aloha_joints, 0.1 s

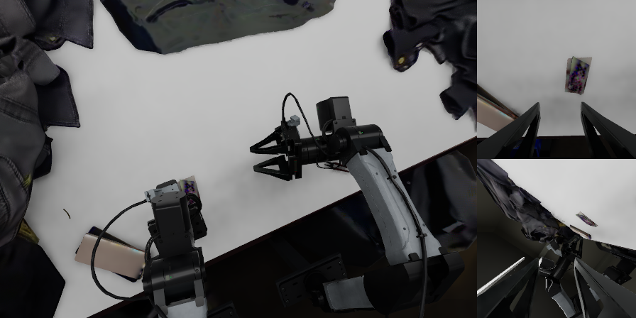R joints -13 123 90 -66 -75 44, 410 -99 136, 18 95 -26, -82 0 -57, 54. L joints -11 102 74 -56 -1 -11, 339 109 73, 10 0 -99, 1 -100 0, 61. Camera 493 36 701, -12 -16 -98, -32 -93 19
[-0.188, 1.784, 1.297, -0.982, -0.014, -0.192, 0.62, -0.230, 2.153, 1.570, -1.155, -1.301, 0.769, 0.55]

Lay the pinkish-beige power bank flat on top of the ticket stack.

[-0.077, 1.754, 1.289, -1.058, -0.014, -0.284, 0.69, -0.230, 2.153, 1.570, -1.155, -1.301, 0.769, 0.56]
